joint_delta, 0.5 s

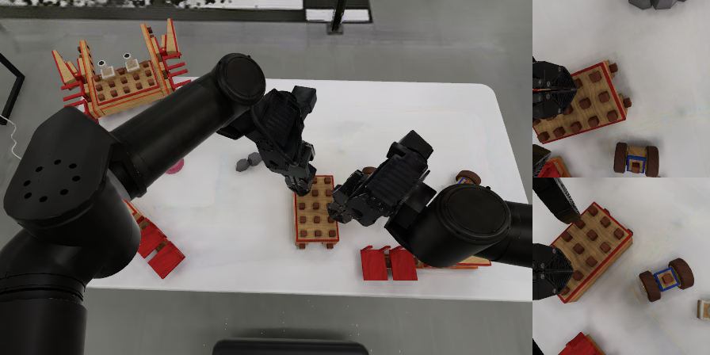R joints -71 -39 91 -118 -160 -33 -73, 402 -57 109, 10 11 -99, -68 -72 -14, 0. L joints 100 164 90 -53 139 68 40, 463 12 85, -10 -26 -96, -31 -91 28, 0. Camera 213 86 740, 39 1 -92, 2 -100 0

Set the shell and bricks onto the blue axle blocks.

R499499500499500500499500 L479486490475545495527500
